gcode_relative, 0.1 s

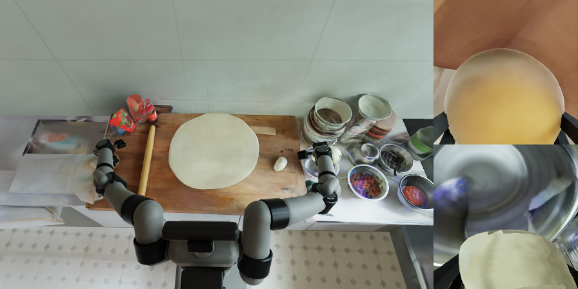R 488 -557 70, 23 -35 -91, 97 8 21, 63. L 461 540 37, -1 14 -99, -69 -72 -10, 74. Camera -129 -49 1236, 51 2 -86, 2 -100 -1

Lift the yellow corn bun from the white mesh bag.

T1 G91 G1 X0.0 Y-0.1 Z1.2 A0.0 B0.0 C0.0 S60.7
T2 G91 G1 X0.2 Y0.4 Z6.9 A0.0 B0.0 C0.0 S70.6
